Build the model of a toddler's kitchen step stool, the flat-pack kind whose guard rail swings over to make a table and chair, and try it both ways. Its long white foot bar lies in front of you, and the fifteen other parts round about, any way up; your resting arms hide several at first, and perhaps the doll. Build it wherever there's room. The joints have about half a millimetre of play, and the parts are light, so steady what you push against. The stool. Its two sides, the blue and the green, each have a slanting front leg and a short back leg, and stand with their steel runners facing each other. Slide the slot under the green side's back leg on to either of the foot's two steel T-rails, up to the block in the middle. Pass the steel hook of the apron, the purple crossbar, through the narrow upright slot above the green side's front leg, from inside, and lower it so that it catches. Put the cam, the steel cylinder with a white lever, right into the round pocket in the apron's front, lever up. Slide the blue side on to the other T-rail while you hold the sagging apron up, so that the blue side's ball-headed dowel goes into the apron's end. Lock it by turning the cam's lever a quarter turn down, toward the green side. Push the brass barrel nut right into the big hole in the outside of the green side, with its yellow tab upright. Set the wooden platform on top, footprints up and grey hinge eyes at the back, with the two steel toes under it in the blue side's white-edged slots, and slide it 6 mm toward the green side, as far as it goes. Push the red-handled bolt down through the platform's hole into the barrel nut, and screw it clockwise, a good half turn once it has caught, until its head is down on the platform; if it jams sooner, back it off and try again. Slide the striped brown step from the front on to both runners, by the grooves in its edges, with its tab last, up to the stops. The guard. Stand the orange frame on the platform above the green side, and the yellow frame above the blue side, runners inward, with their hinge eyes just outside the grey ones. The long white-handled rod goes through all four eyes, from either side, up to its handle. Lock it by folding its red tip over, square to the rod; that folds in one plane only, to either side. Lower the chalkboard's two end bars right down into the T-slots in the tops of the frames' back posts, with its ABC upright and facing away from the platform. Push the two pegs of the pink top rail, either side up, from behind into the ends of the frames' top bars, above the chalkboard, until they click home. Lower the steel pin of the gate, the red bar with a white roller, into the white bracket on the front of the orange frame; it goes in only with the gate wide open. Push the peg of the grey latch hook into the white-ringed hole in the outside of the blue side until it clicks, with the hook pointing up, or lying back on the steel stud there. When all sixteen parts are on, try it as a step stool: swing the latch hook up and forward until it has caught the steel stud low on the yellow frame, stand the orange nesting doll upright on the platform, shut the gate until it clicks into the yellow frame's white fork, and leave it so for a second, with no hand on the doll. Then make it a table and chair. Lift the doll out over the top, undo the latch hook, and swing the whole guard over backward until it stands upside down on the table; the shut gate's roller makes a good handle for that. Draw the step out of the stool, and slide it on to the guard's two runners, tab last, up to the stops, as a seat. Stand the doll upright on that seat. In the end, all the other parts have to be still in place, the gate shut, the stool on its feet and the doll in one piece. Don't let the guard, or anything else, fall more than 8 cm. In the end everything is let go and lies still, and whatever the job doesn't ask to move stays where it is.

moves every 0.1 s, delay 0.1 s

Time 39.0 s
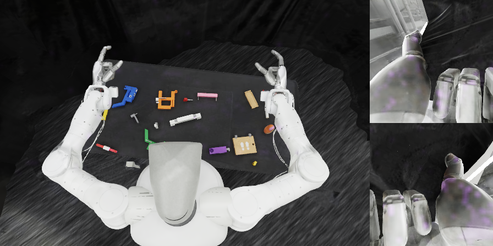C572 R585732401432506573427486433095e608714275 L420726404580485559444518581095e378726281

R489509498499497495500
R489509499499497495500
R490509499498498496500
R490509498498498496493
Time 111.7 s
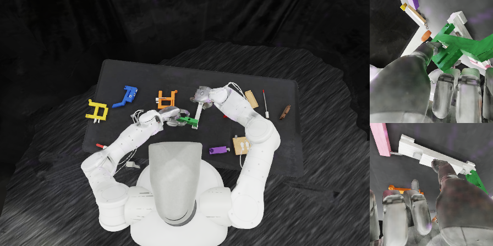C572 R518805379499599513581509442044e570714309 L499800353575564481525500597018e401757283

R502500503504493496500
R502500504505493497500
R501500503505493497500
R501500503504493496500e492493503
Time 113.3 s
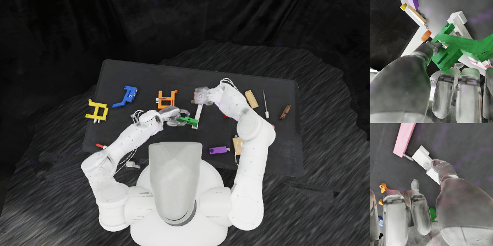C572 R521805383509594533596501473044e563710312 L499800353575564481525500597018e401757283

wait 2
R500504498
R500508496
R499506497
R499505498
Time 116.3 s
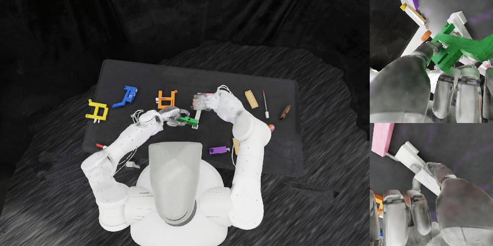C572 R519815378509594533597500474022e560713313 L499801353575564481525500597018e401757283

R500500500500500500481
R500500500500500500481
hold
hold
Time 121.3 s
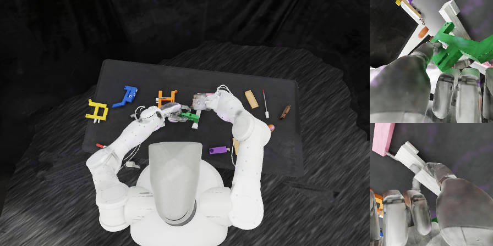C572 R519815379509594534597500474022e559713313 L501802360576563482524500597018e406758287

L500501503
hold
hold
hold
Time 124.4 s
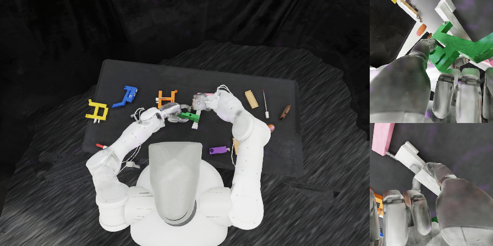C572 R519815378509594534597500474022e559713313 L500802361577562487521495598038e405759286

L497500500
hold
hold
hold
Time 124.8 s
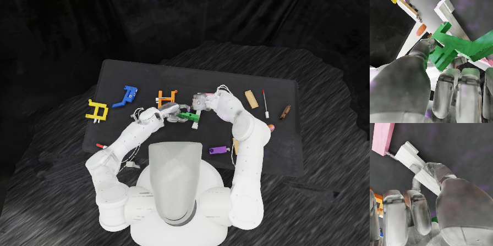C572 R519815378509594534597500474022e559713313 L499802361577562487521495598039e405758286

hold
R501500500500500500514
R500500500500500500509
R500500500500500500508
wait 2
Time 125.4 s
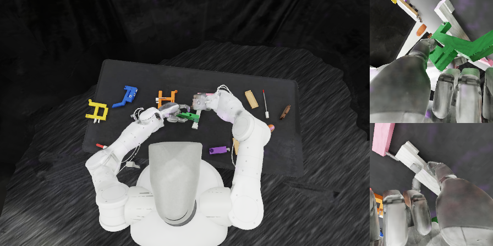C572 R519815379509594534597500474026e559713313 L499802361577562487521495598039e405758286

hold
R501498501500500500519
R503496503500500500519
R502497502500500500510
hold
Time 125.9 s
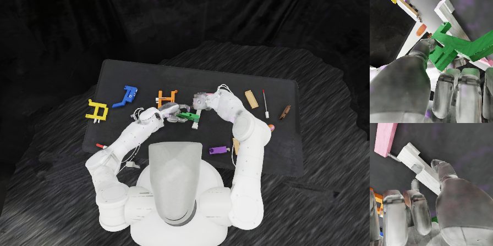C572 R520814379509594534597500474043e559713313 L499802361577562487521495598039e405758286

hold
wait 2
R500497502 L499498500
R501494503 L497495500
R502490504 L495493501
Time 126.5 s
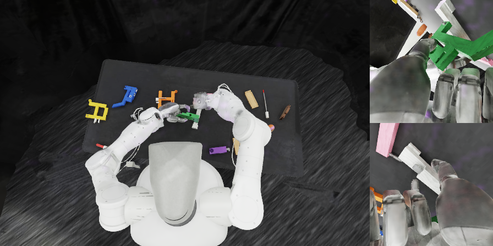C572 R520813380509594534597500474043e560712313 L499801361577562486521495598039e404758285

R502488505 L494491502
R501487506 L494491502
R501492504 L496494501
R502492500500501500500 L497495501
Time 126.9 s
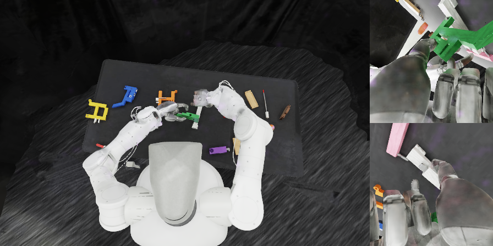C572 R520808382509594534597500474043e561709313 L496798361577562486521495598039e402757285

R502488498500502500500 L496494501
R503486499500503500500 L495494501
R503486498499503501500 L495494501
R503489498 L497495501
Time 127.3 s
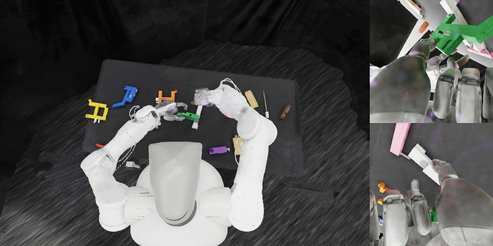C572 R521803381509594533596501471043e563705312 L495796361577562486521495598039e401756285

R503491496499503501500e502486499 L498497501
R503490492499504501500e504483498 L499498501
R503489492500504500500 L499498501
R504490492499505500500 L499498501
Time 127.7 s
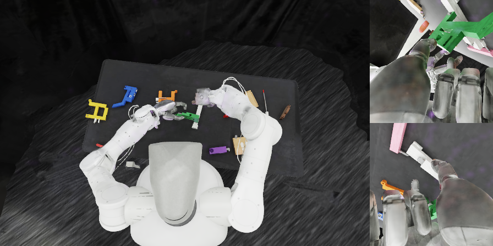C572 R522799378509595531594502467043e565699311 L494794362577562486521495598039e400756285

R504490492499504501500 L499499500
R504489492499504501500 L499499500
R504490493499504501500 L499499501
R504492492500505501500
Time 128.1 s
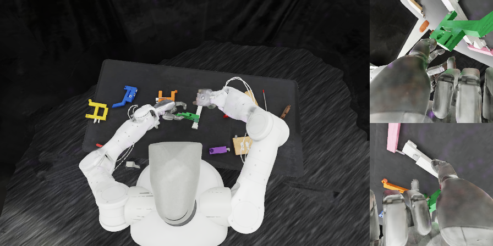C572 R523794375510595529592502461043e569693309 L494794362577562486521495598039e399755285

R504493490499505501500
R505492489499505501500
R505492489499506501500
R505492490499506501500
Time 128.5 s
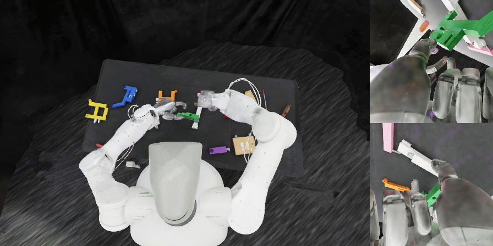C572 R525791370511596527589503454043e572689307 L494794362577562487521495598039e399755285

R504493490499505501500
R503495492499504501500
R504495491499505501505
R505495489499506501505
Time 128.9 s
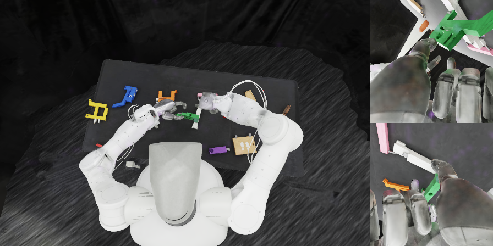C572 R526788366511596525585504448044e576685304 L494794362577562487521495598039e399755285

R505495489499506502500
R505495488499506502500
R505495488499506501500
R505495490499505501500
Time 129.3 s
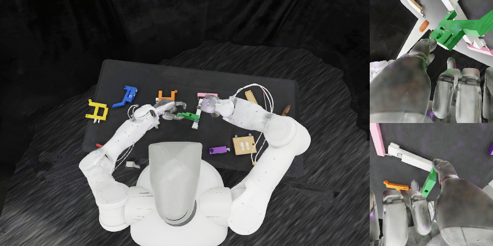C572 R528786361511597522580505440047e580683301 L494794362577562487521495598039e399755285

R505496489499506501500
R505498488499507501500
R505498487498506501500
R505498487498506502500
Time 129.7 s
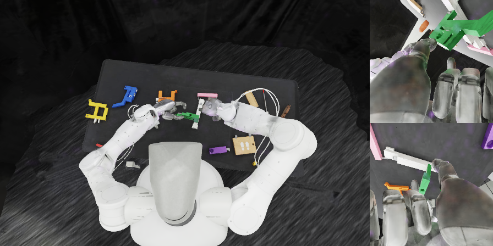C572 R529785356511597520575505434047e584681297 L494794362577562487521495598039e399755285

R505498488499506502500
R504498491499505501500
R504499490499505501500
R505501488499506501500
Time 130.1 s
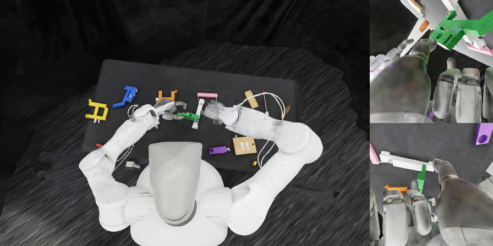C572 R531784351510598517569506428047e587680294 L494794362577562487521495598039e399755285

R506501487499507501500
R505501487499507501500
R505501487498506502500
R504501491499504501500
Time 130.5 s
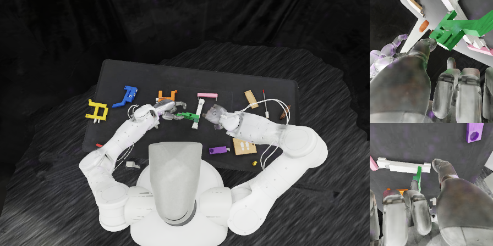C572 R533784345509598514562506421047e590679291 L494794362577562487521495598039e399755285

R504502491499505501506
R505504488499506501506
R505504487499506501500
R505504488498506501500
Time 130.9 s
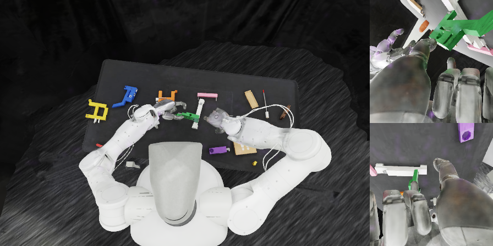C572 R534785341509599512555505417052e593680288 L494794362577562487521495598039e399755285

R505504488498507502500
R504504490499505501500
R504505490499505501500
R505506489499506501500
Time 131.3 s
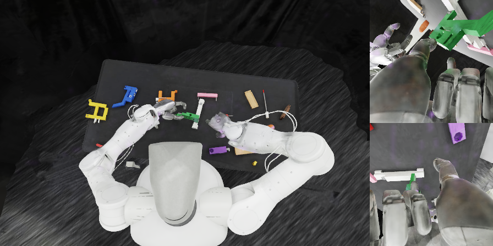C572 R536787336508599509548505412052e596681286 L494794362577562487521495598039e399755285

R504507488499506502500
R504507488499505502500
R505507488499505501500
R505507488498506501500
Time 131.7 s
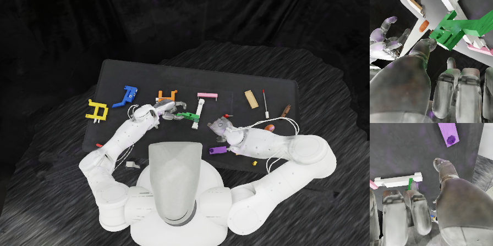C572 R538790330506600507540504408052e598683284 L494794362577562487521495598039e399755285

R502504493499504501500
R502505493499503501500
R503508491499504501500
R504510489499505501500
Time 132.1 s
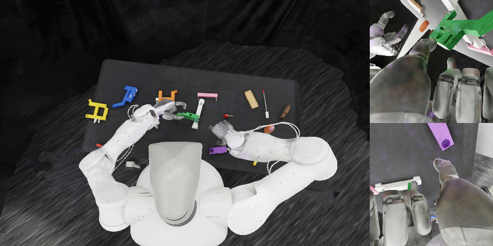C572 R539792327505600505535503406052e600685283 L494794362577562487521495598039e399755285

R504509489499505501500e509512494
R504509490499505501500e509513493
R504509490499505501500
R503508490499505501500
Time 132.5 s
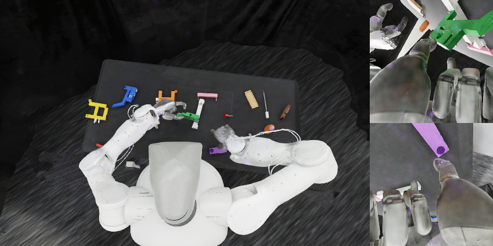C572 R540796323504600504527503404052e602689281 L494794362577562487521495598039e399755285

R503509491499504501500
R503509493499503501500
R503508494499503501500e506511495
R502507494e507512494
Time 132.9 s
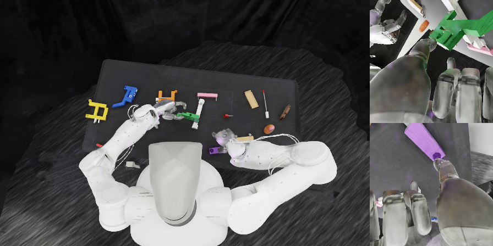C572 R541800319502600502522501402052e604692281 L494794362577562487521495598039e399755285

R502507495500503500500
R502507495
R501506495499502500500
R502505496e505508494
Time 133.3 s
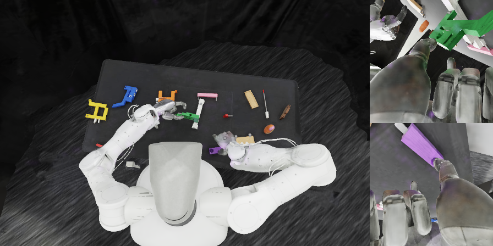C572 R542802317502600502519501402052e605695279 L494794362577562487521495598039e399755285

R502504497500502501500e506509492
R501504497
R501504498
R501503498500501500500
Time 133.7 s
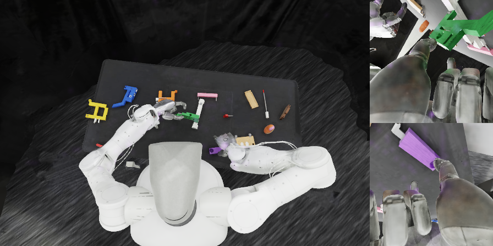C572 R543804316501600501516501401052e606698278 L494794362577562487521495598039e399755285

R501503497e505508493
R501503497499501500500e506509491
R501503498
R501503498500501500500
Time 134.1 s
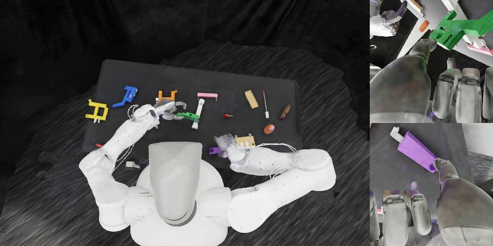C572 R543805315501600501515500401052e608700276 L494794362577562487521495598039e399755285

R501504498
R500504498500501501500
R500503498e504508493
R501503498499501500500e505509491
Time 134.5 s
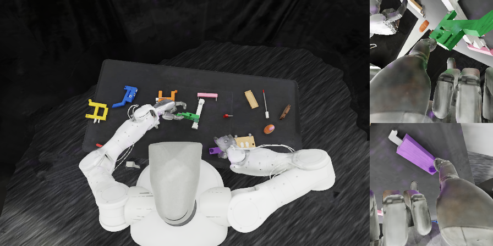C572 R543806314500600501514501401052e608701276 L494794362577562487521495598039e399755285

R502504498
R501503498
hold
hold
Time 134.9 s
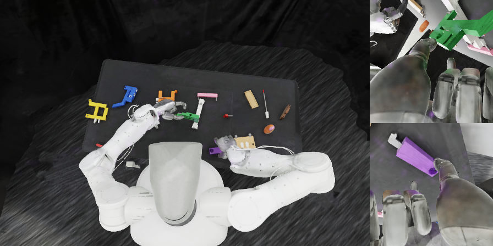C572 R543807314501600500513500401052e609703274 L494794362577562487521495598039e399755285

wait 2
R500506500
R500511500
R500513500
R500513500e501515498
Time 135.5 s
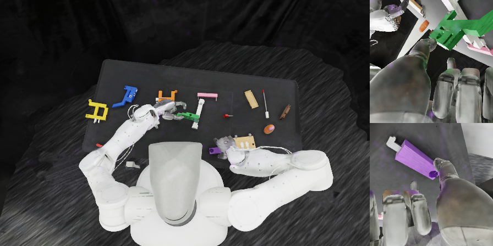C572 R543811313500600500513500401052e608706276 L494794362577562487521495598039e399755285

R500513500e502517495
R501510499
R500508500
R500509501
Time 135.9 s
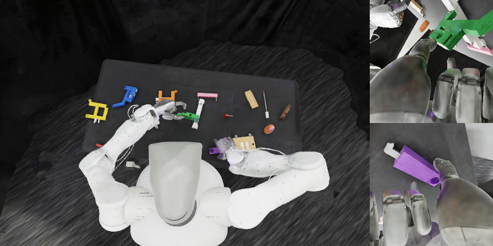C572 R543815313501600500513500401052e608710276 L494794362577562487521495598039e399755285

R499507501500501500494
R498504500500501500494e502510494
R498502500500500500489
R498501500500500500492
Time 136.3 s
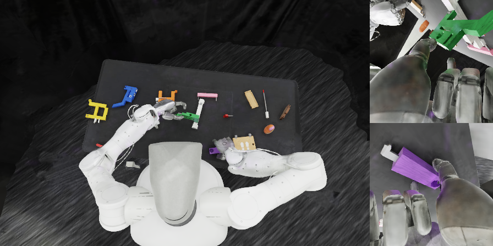C572 R543818314500600500512500401046e607713276 L494794362577562487521495598039e399755285

R498500500500500500493
R499501500
R500501500500500500464
R500500500500500500466
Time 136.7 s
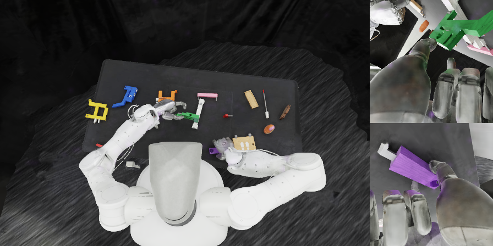C572 R542818314500600500512500401033e608714276 L494794362577562487521495598039e399755285

R500500501500500500472
R500500501500500500473
R500500500500500500473
R500495500
R500491500
R500488500e507499486
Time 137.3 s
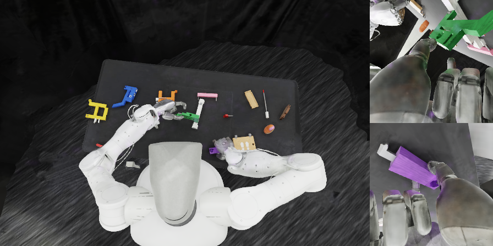C572 R542817314500600500512500401031e608713275 L494794362577562487521495598039e399755285

R500487500e508499484
R501487500
R500491500
R500493501
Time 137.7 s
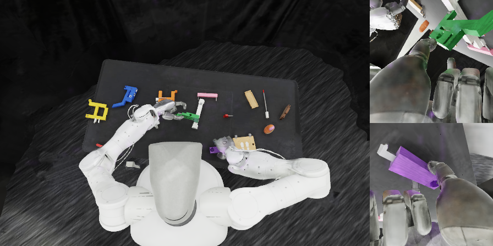C572 R542812314500600500512500401031e610712270 L494794362577562487521495598039e399755285

R500492501
R500495500
hold
hold
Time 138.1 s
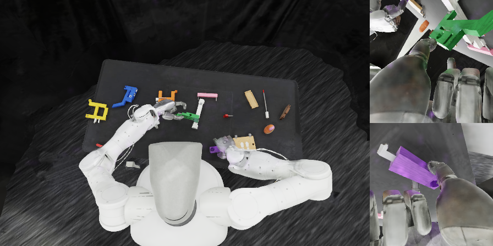C572 R542809314500600500512500401031e611711268 L494794362577562487521495598039e399755285

hold
R498500500500497500490
R495500501500494500490
R490500501500490500490
R487501501500487500490
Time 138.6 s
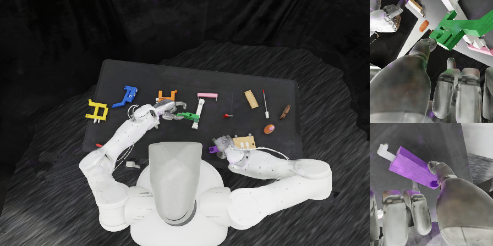C572 R540809314500600500519500402031e611711269 L494794362577562487521495598039e399755285

R489501501500490500490
R489500501500489500490
R487500501500487500490e497504505
R488500501500488500490e497505505
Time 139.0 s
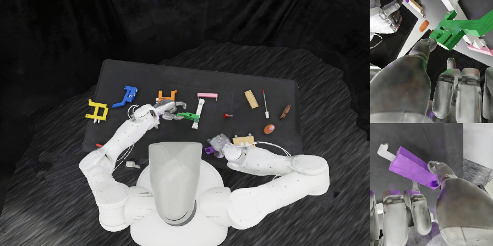C572 R535809314500600500536500407031e609711273 L494794362577562487521495598039e399755285

R488501500500488500490
R487501501500487500490
R488501502500488500490
R488500502501487500490
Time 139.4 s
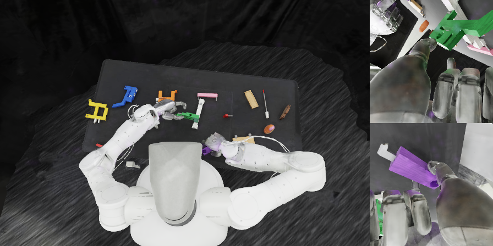C572 R530810315500600500552500415031e607712277 L494794362577562487521495598039e399755285

R486500501501486500490
R487500501500488500490
R488500501500488500490
R486500501500487501490
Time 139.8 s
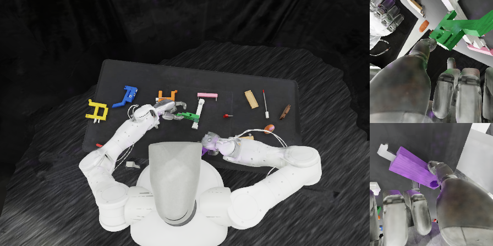C572 R525810315500600500568500426031e604712282 L494794362577562487521495598039e399755285

R487501501500488501490
R488500502500488500490
R486500502500486500490
R487500501500487500490
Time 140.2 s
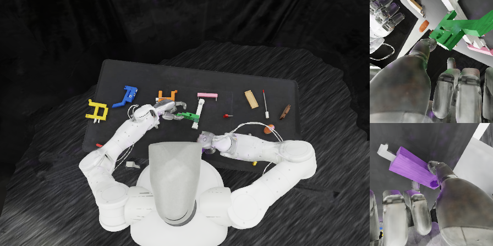C572 R520810316500600500580500440031e600713287 L494794362577562487521495598039e399755285

R487500501500488500490
R486500501500487501490
R487500501501488501490
R488500501501488500490
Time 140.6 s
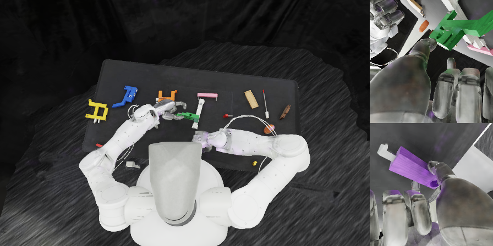C572 R514811316499600500590501457031e595713293 L494794362577562487521495598039e399755285

R486500501500486500490
R487500502500487500490e482495516
R487500502500488500490e481495516
R486501501500487500490
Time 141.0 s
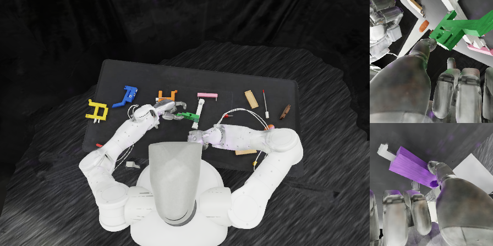C572 R508811317499600500597501477031e588712299 L494794362577562487521495598039e399755285

R487501500500488500490
R488500501500488501490
R488500501500488501490
R488500501500488500490e477492513
